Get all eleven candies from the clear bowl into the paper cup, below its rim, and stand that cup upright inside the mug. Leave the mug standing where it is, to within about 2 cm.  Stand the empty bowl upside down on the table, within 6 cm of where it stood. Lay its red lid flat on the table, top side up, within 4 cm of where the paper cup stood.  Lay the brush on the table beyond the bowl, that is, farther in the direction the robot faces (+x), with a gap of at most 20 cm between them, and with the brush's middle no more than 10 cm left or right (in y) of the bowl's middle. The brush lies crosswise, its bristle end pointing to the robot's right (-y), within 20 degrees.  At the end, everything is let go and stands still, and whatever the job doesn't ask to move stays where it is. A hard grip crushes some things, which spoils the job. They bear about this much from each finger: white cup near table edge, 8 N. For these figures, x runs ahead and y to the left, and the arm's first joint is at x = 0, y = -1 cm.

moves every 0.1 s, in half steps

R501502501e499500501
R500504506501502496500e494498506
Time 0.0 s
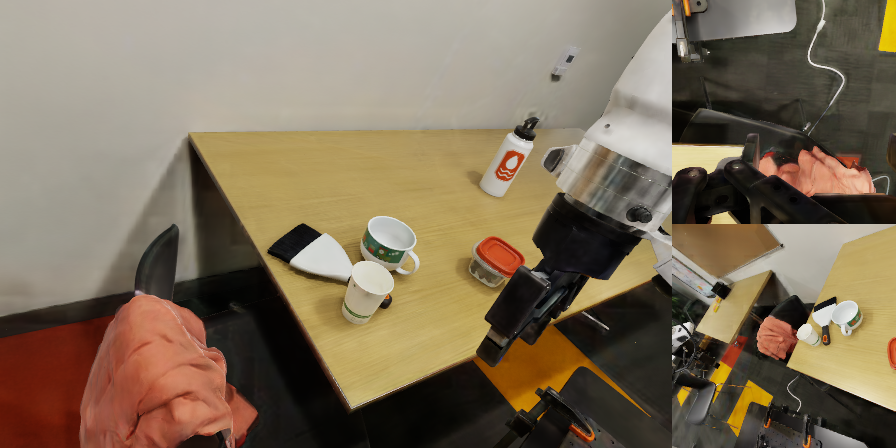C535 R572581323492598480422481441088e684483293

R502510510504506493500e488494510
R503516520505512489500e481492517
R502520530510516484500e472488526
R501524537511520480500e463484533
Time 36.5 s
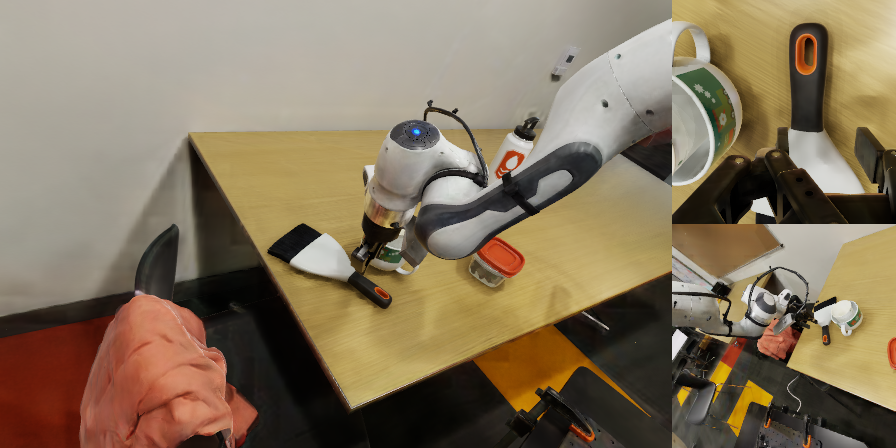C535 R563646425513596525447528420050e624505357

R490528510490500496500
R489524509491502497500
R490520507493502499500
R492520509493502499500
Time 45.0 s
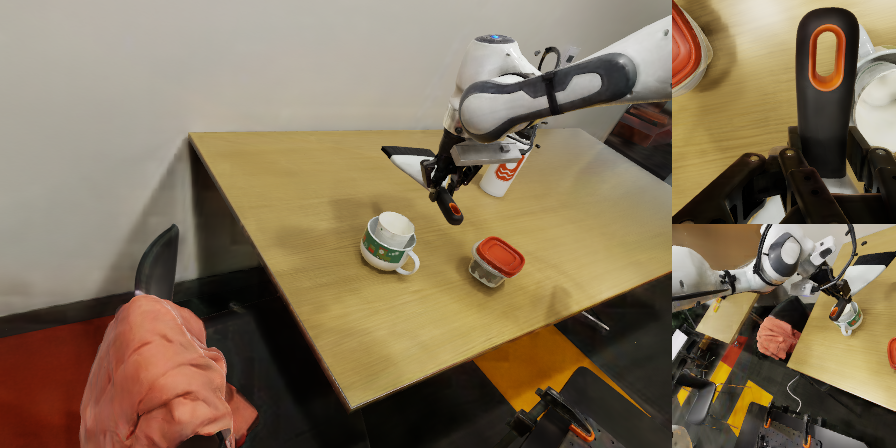C535 R600619463517598506405518476036e642503365

R540510583493548507490
R539512584493548507490
R537516583493546507490
R534520580493546507490
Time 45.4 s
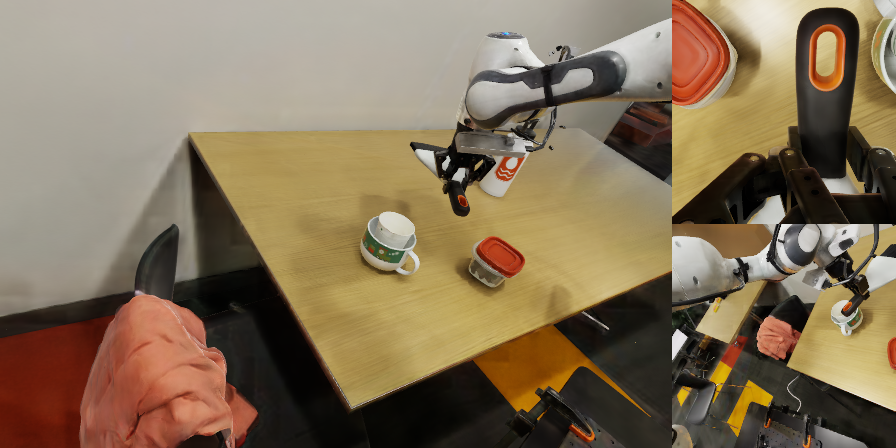C535 R610619473517598502402517500036e643508370

R529530574496546507490
R523538569496544507490
R517550560495544509490
R513558553493544507490
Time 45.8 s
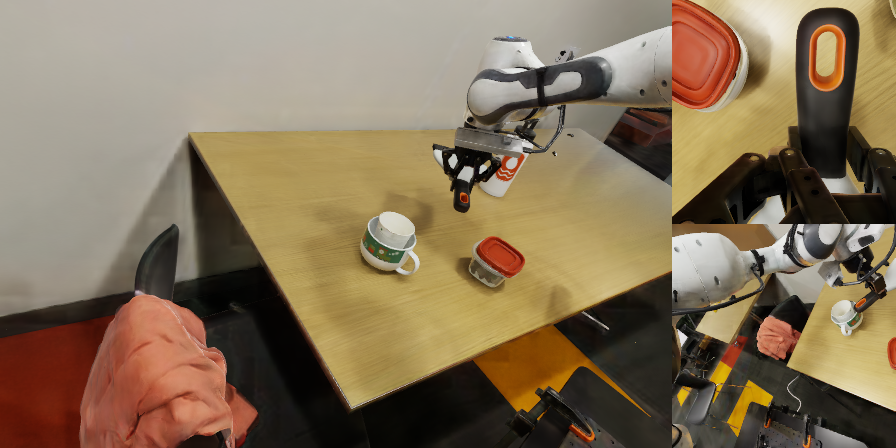C535 R617623481517599499404517522036e643515376

R505568547495542509490
R502576541495542509490
R494588533495540509490
R491596524496540507490
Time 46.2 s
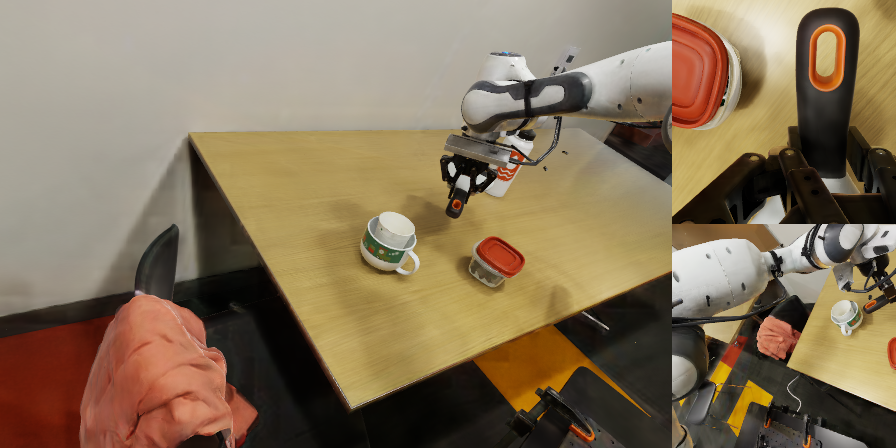C535 R621632486516599496411516542036e643524381

R485604519496538507490
R482608516496538507490
R479610516497538509490
R479608519499536507490
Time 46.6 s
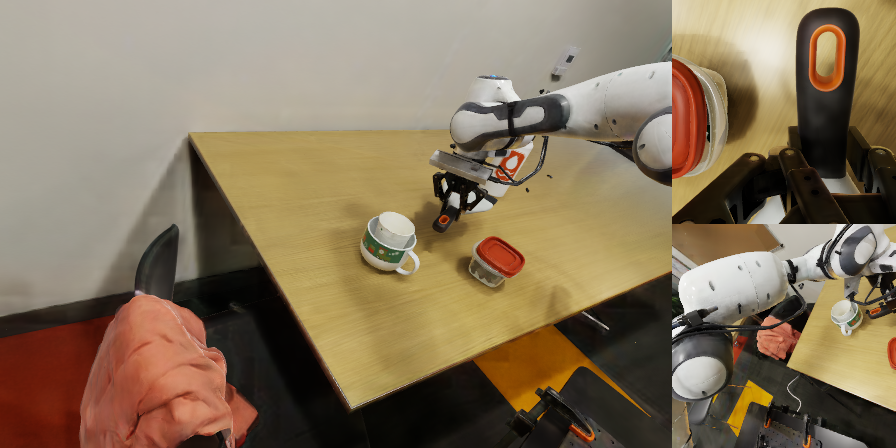C535 R621645485515598492420517558036e642533385

R479584519500526508490
R479576519500522508490
R479566516500518508490
R481560515500516508490
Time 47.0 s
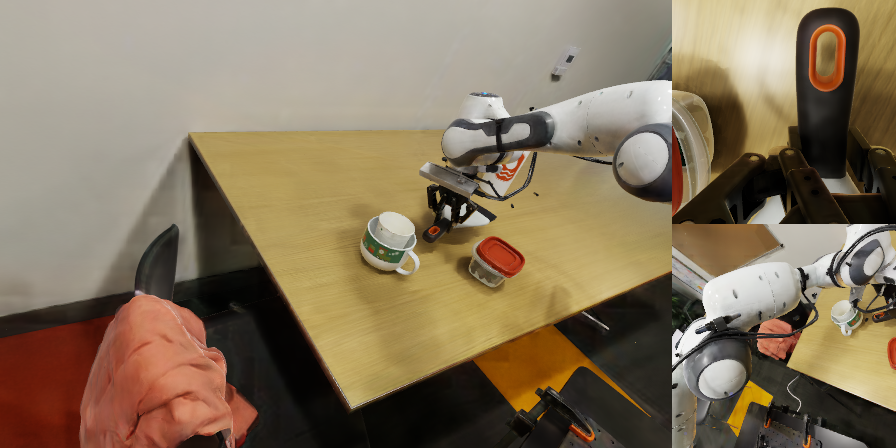C535 R621655486514599491427517566036e642540387

R482556513499512507490
R482548513499510507490
R482542513497506509490
R482540510497504509490
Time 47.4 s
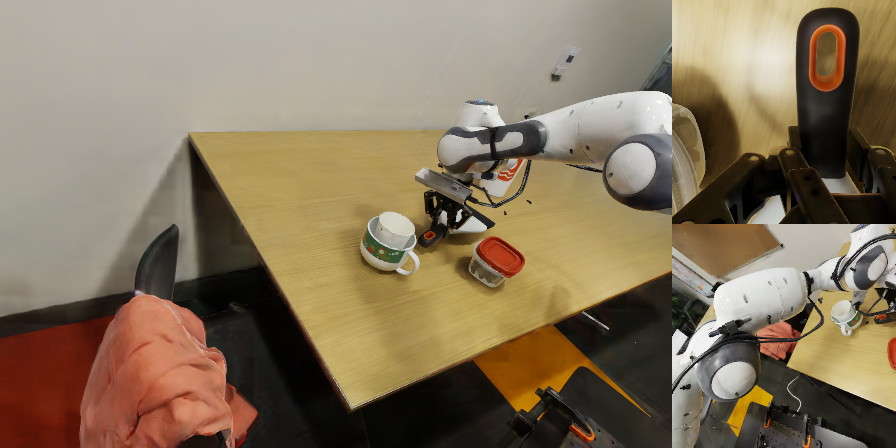C535 R621660487514599491430516569036e641544388

R483538509497504509490
R485538507497504509490
R485538507497502509490
R485536507497502509490
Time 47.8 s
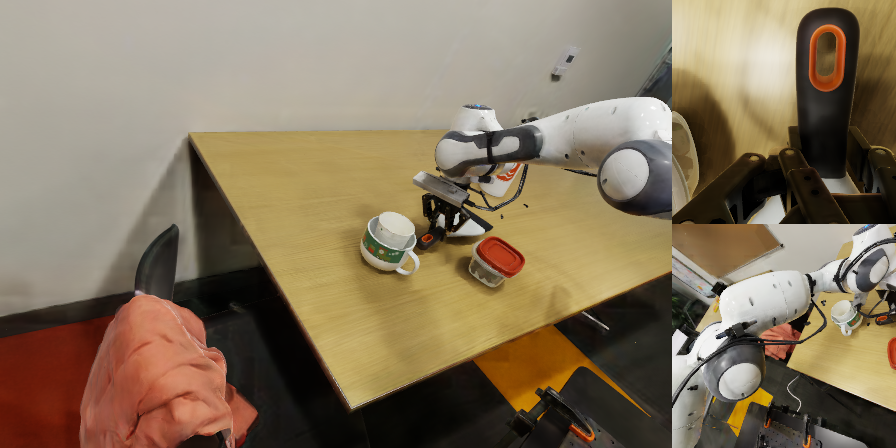C535 R621662487514599490430517570036e641547388

R485530507499502507490
R485526507499502507490
R485522507499502507490
R485520507499502507490
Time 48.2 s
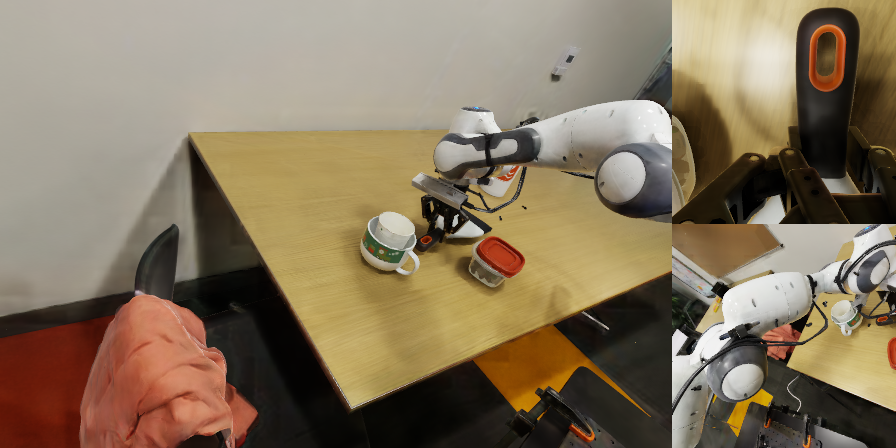C535 R621664487514599490430516570036e641548389

R486520506499502507490
R485520505497502509490
R487518505499500507521
R492510506500500506521
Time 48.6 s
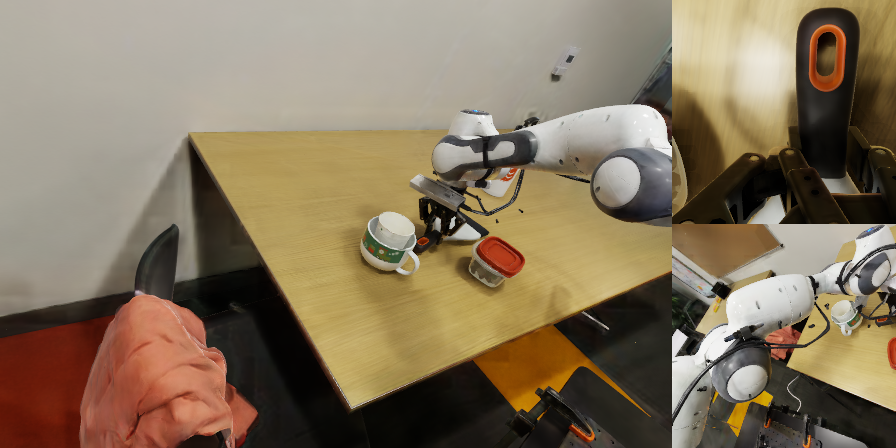C535 R619666487511599490431515571039e641550389

R496502507499498504521
R497496506500498503514
hold
R504498496
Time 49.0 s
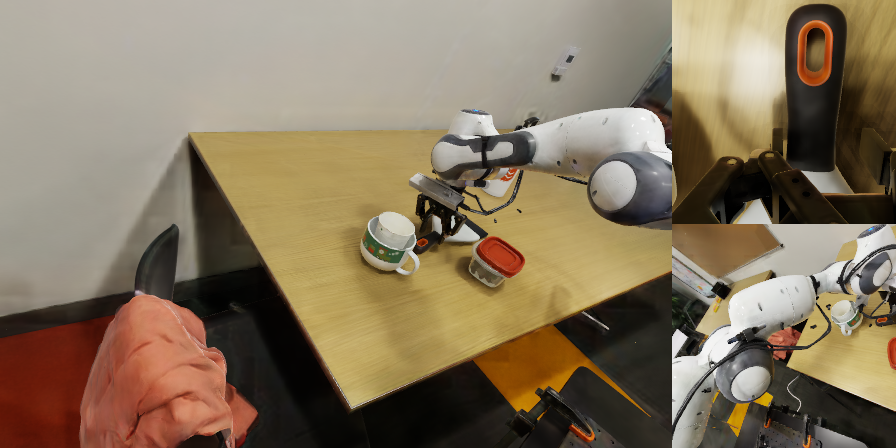C535 R618666488510599491431514571057e641552389

R504500493
R504500493
R501500493
R498500493
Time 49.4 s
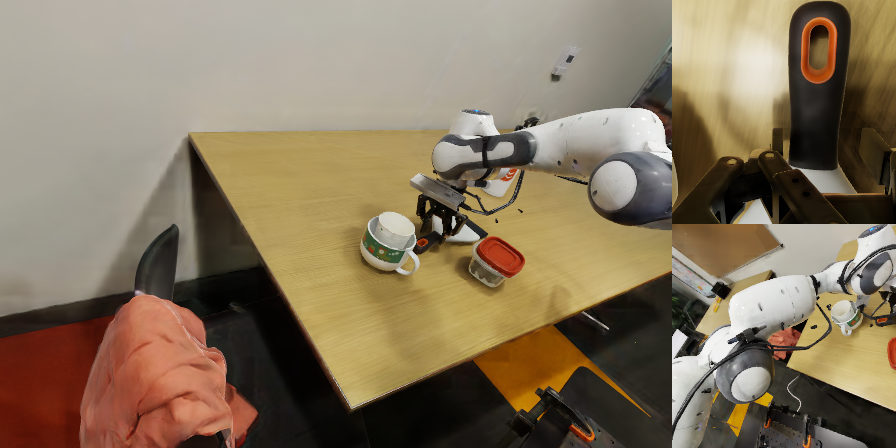C535 R619666488510599490430514570057e641552389

R498500493
R498500496
R498500496
R498500496
R498500496
R498500496
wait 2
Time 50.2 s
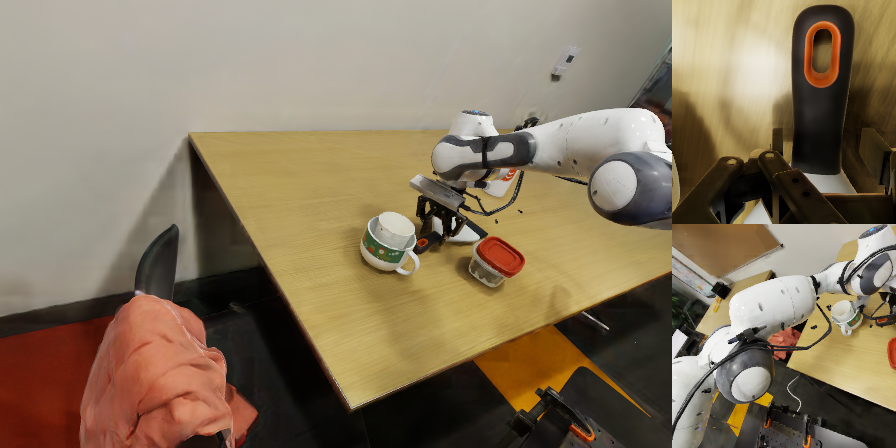C535 R619666488510599490430515570057e641552389

hold
R500496500
R500496500
R500496500
R500496500
R500496500
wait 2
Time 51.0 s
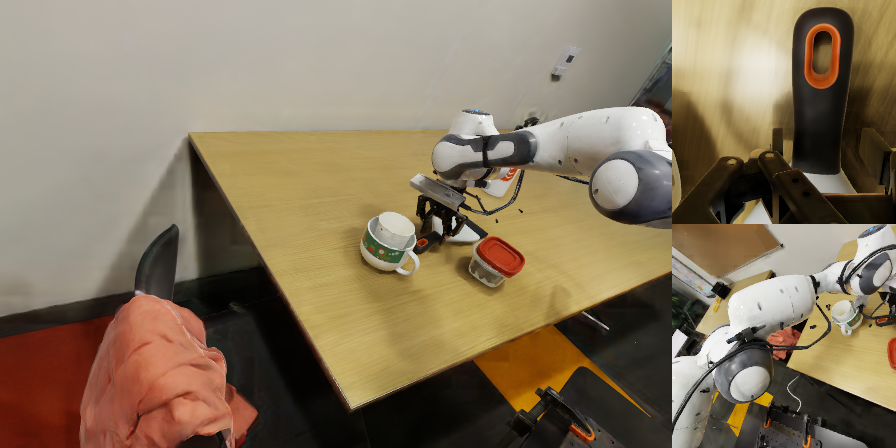C535 R619666487510599490430515570057e641551389

hold
hold
hold
hold
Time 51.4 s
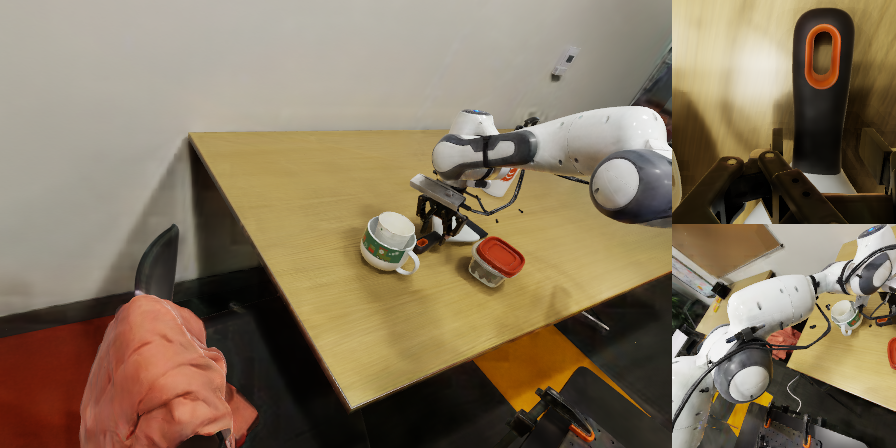C535 R619666487510599490430514570057e641550389

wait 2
R499478504
R497458506
R499418504501500501468
R501386499503498503468
R511368486503498503471
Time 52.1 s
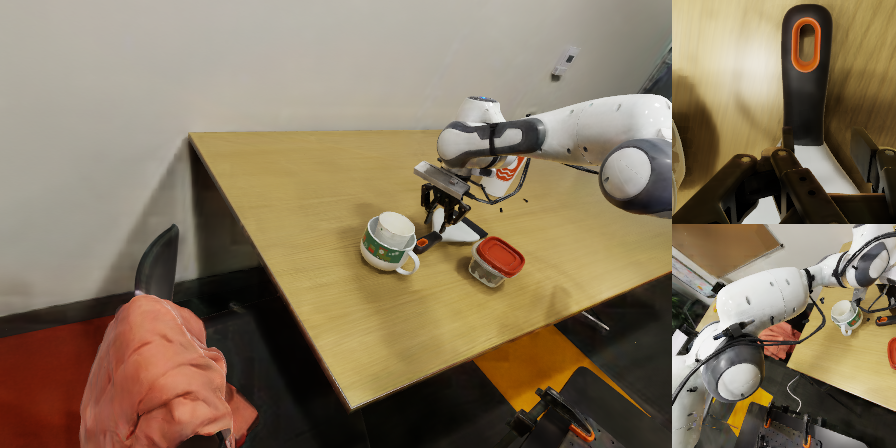C535 R618656490509599493430511571039e642544388

R521360475504496504481
R536380462504494504491
R547400454507494504500
R560434443507494504500
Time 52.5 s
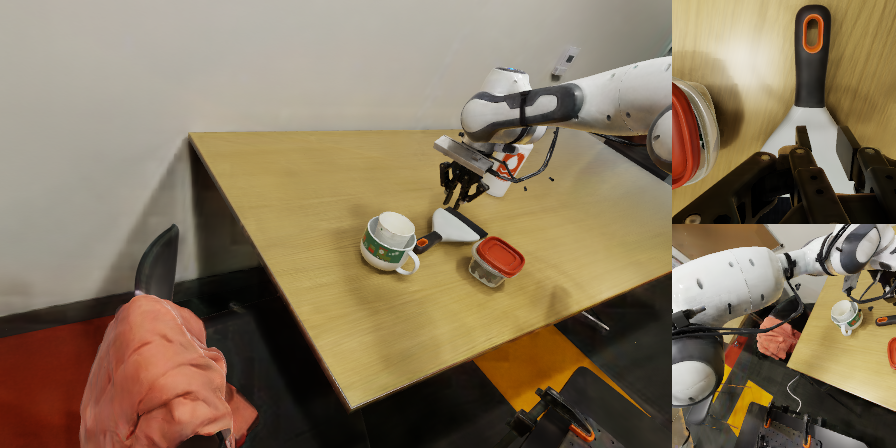C535 R621637488506600497430506571025e645526383

R569460436507492504500
R578480430507492504500
R578490430506492503500
R560494443504494501500
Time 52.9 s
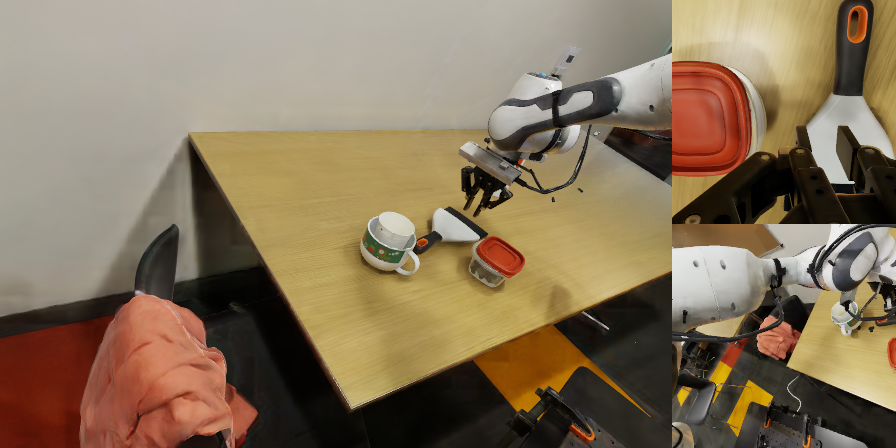C535 R632635480504600501429502570025e651514377

R548492452504494501500
R539490462506494503500
R536488471506494503500
R533488477503494503500
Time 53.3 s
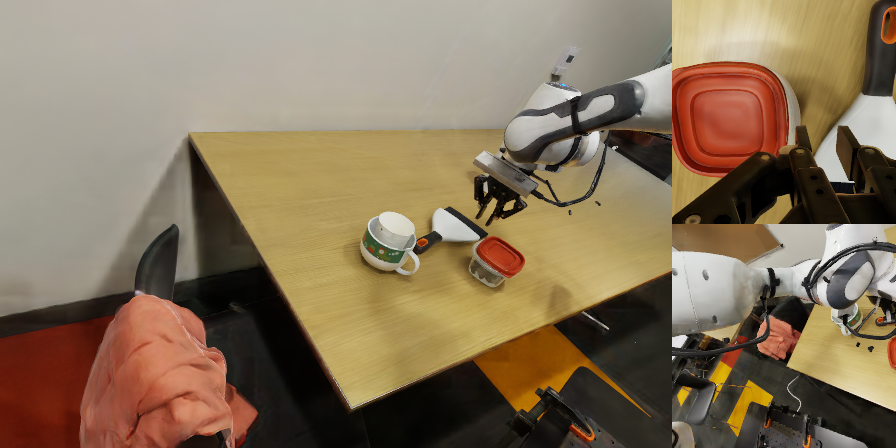C535 R638634474503600503428500570025e654508373

R529488484503494503500
R524490490503496503500
R520490494
R517492494
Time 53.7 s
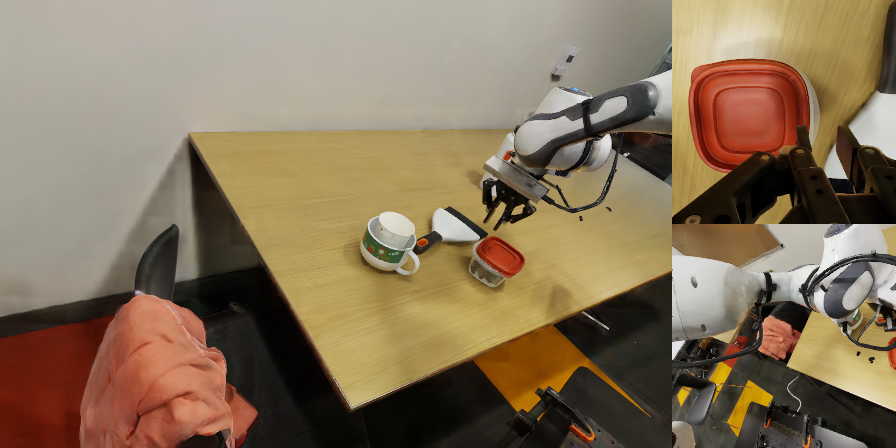C535 R641634471503600503428499569025e656505371

R517492497504496501500
R516492498504496501500
R511492503
R509492505
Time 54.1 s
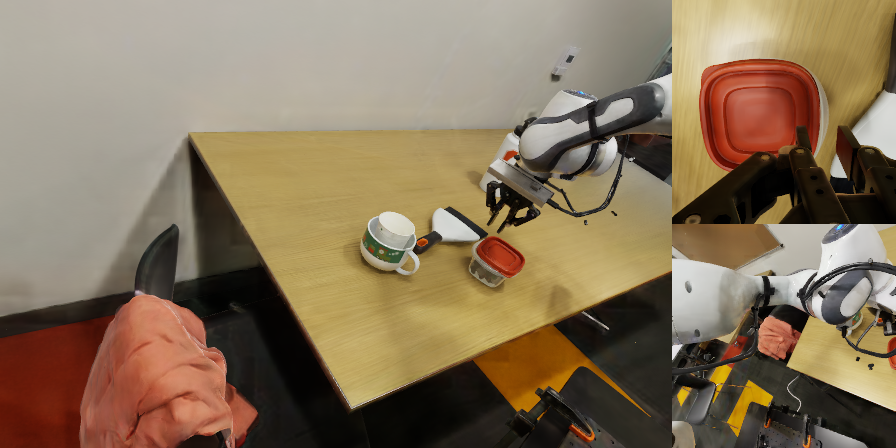C535 R643634470502600504428499569025e656504369

R506490508
R504492510
R505492513
R505494513
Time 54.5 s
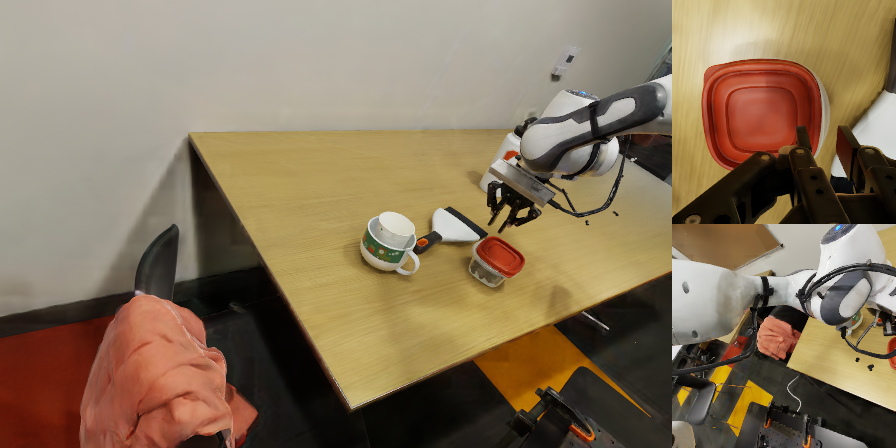C535 R643633469502600505427498569025e656503369

R503494511
R502496510
R499498510
R497498509
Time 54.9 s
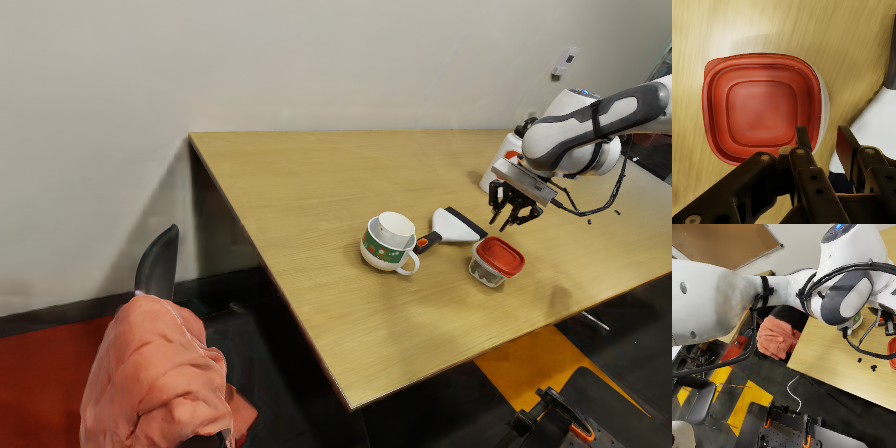C535 R644633470502600505427498568025e657503369

R497500506
R499502504
R500504503
R500504503
R499504501
R499504501
R499504501
R500504500
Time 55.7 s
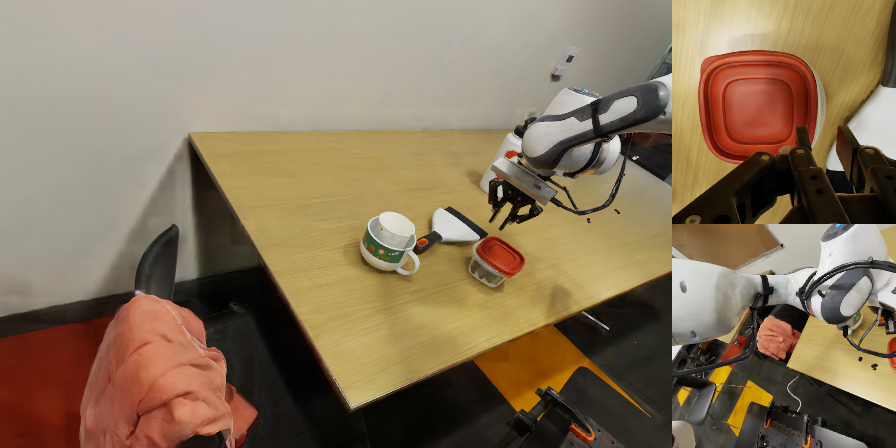C535 R644632471502600506427497568025e657503369

R500504500
hold
hold
hold
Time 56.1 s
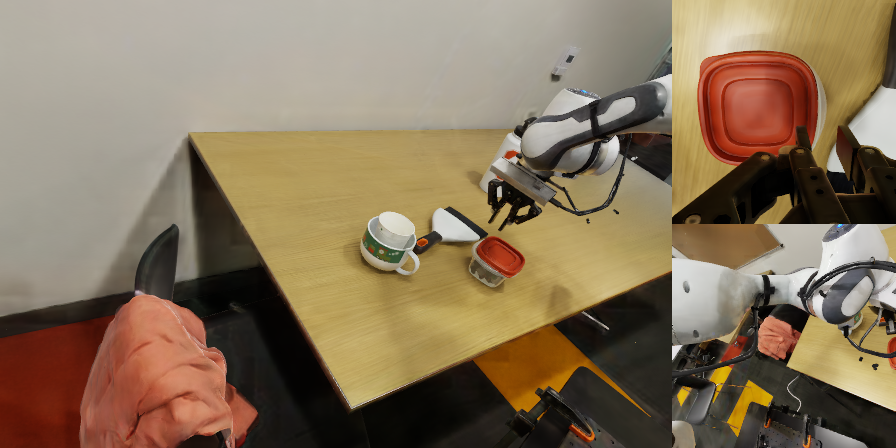C535 R644633471502600505427498568025e657504369

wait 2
R499516501
R499534504
R500550506
R500556508
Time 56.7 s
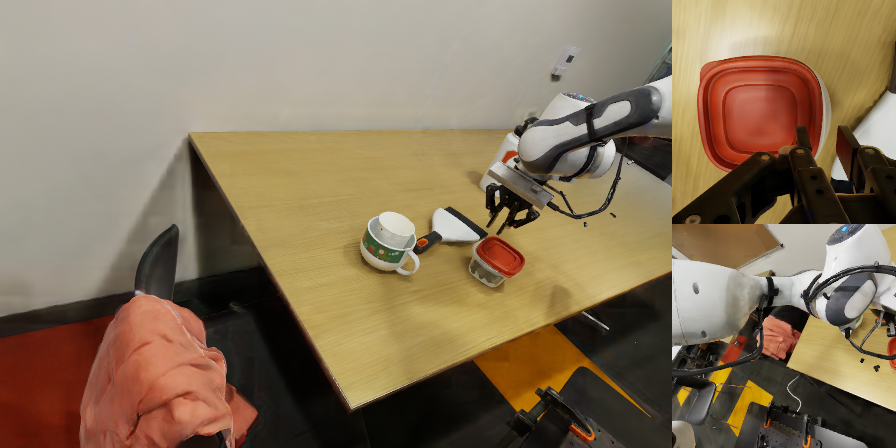C535 R644637470502600504427499568025e657505371

R499552513
R500544514
R500534514504498498500
R502520513
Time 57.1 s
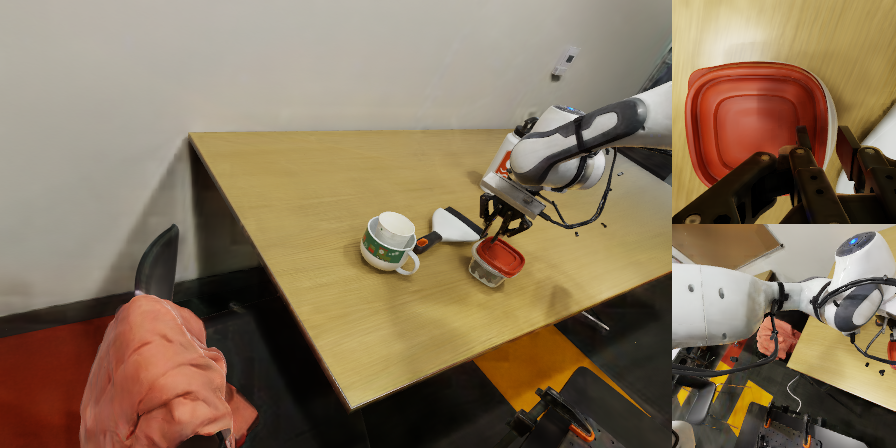C535 R643643470502600503427499568025e656509374

R502516513
R502516513
R503518511506498500500
R503522511
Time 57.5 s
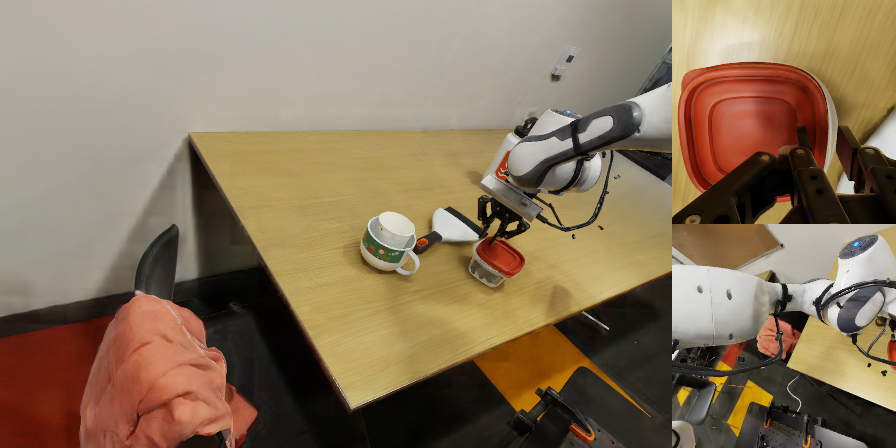C535 R643645471502600503427499568025e656510375

R503520511
R502514510
R502508510
R502506507
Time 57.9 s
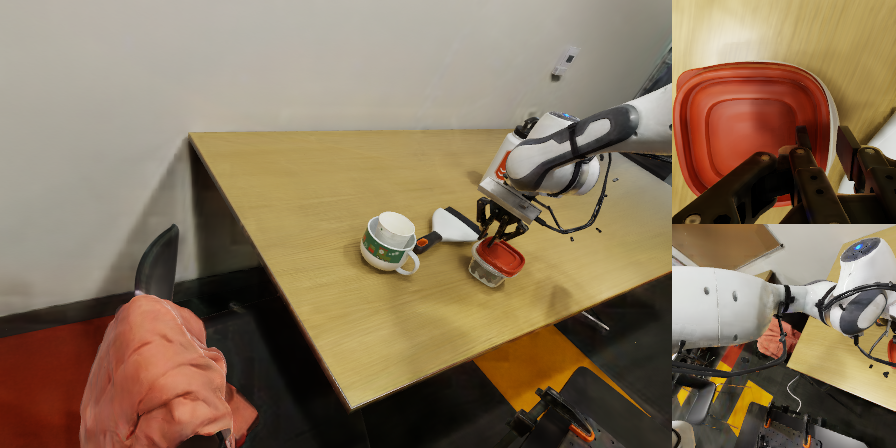C535 R644647471501600503427499568025e656511376

R502506507
R502506507
R503506506
R503506503
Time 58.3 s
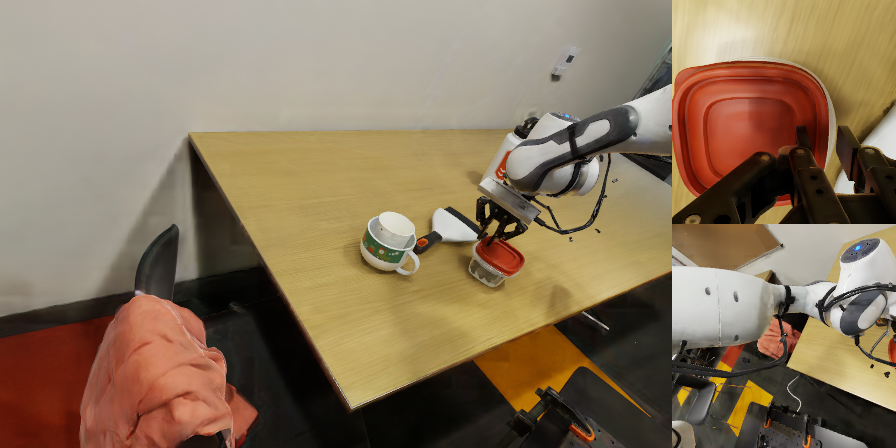C535 R643647472501600505426498568025e656512376

R503506500
R503506497
R504504496
R504504496
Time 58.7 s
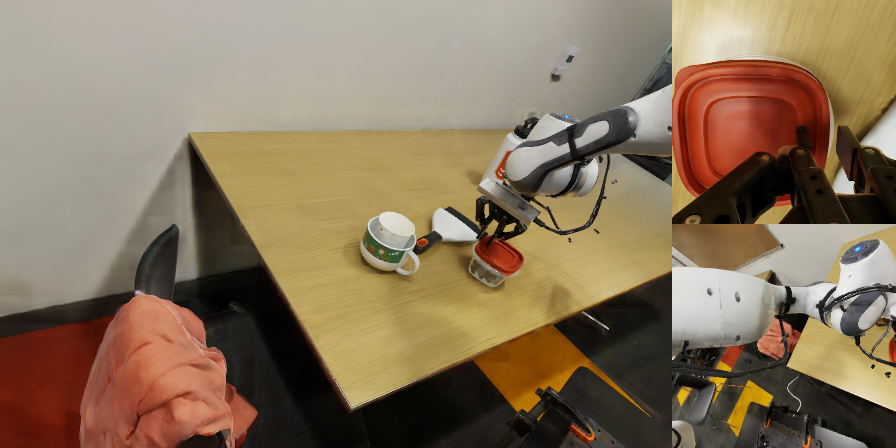C535 R643647473501600506426497567025e656512376

R504504496
R504504496
R504504496
R504504496
R504504496
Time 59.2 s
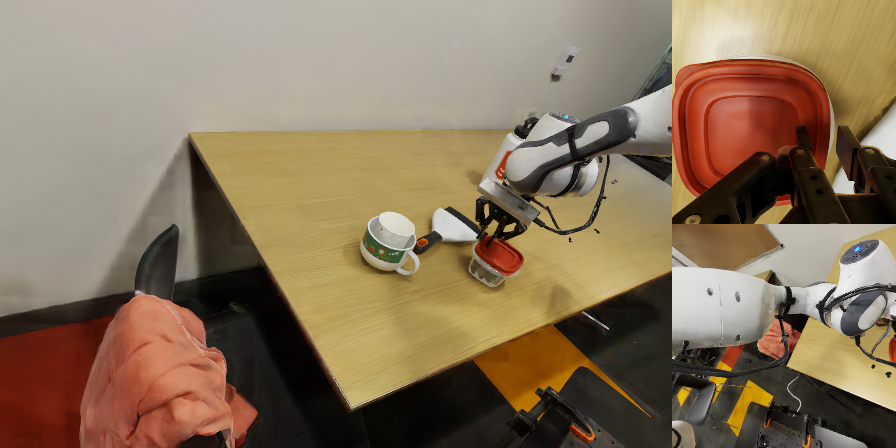C535 R643647473502600506426497567025e656512376

R503504494499502499476
R503502494499502499476
R501502496499502499479
R501502496499502499489
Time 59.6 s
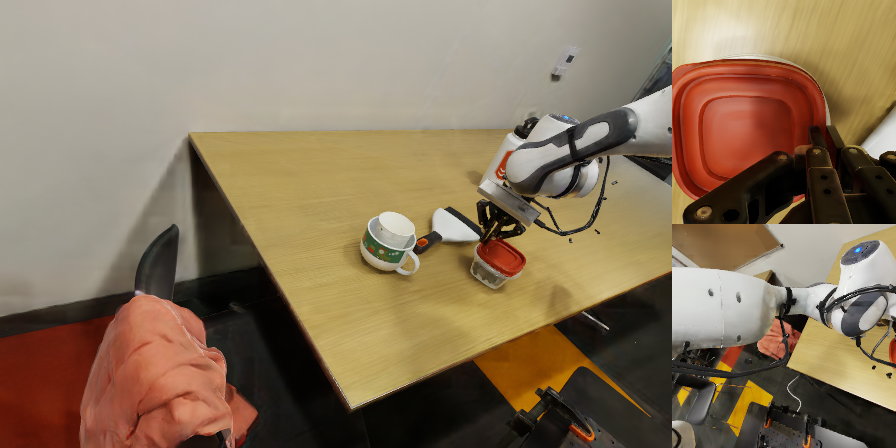C535 R644648472502600505426498567007e656512376

R500500497499502499494
R500500497499502499494
R500500497499502499494
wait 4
R498486496
R498472496
R491460478499490499495
R482446458499480499494
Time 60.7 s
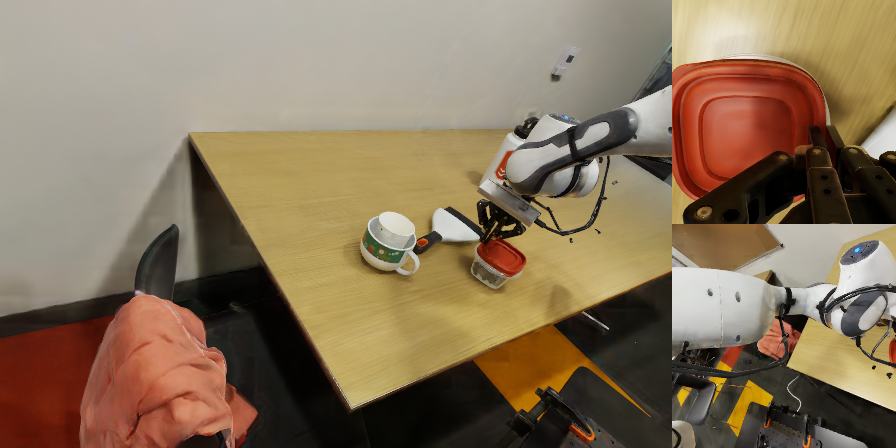C535 R644647472502600505424498565007e656511376

R469438434499466499494
R460430417500458500495
R455426408500452500494
R457426403500450500495
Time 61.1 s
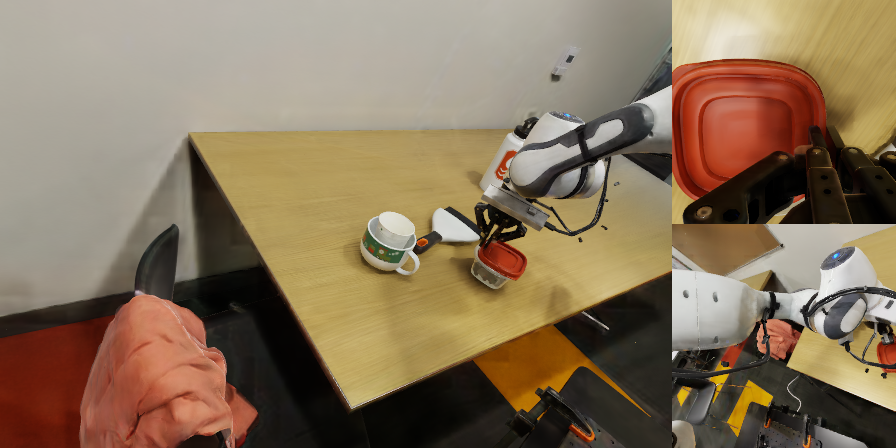C535 R638644462502600504413500549007e657505371

R460426403501448501495
R462428403503448500494
R464428405503448500495
R465430406503448500494
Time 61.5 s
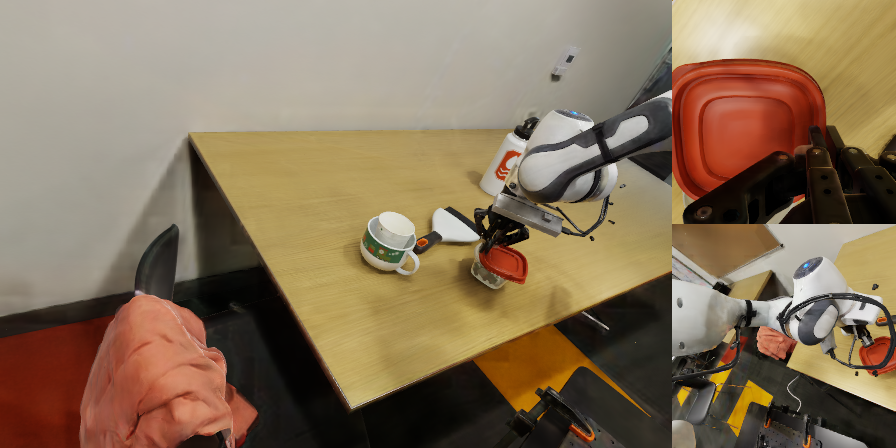C535 R632639449501600503403500526007e657497362

R464432407503448500494
R464434410504448498495
R460438415504448498495
R457442415504448498495
